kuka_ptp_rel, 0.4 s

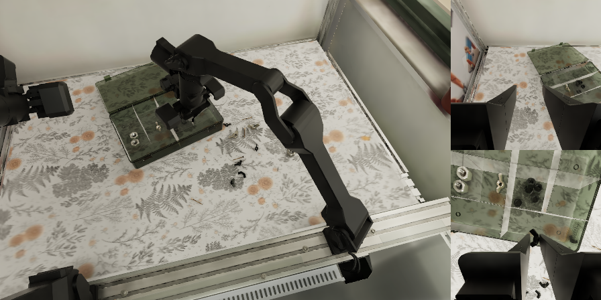R joints 37 133 123 -70 1 10, 394 -12 97, 15 9 -98, 46 -89 -1, 10. L joints -1 71 74 -46 0 0, 352 300 282, 74 -1 -67, -2 -100 -1, 35. Camera -119 7 716, 52 -12 -84, -23 -97 0

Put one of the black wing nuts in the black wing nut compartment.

R: PTP_REL {A1 -7.02, A2 6.25, A3 5.08, A4 11.46, A5 -0.89, A6 -7.98}
R: GRIP(0.0)
L: GRIP(35.1)
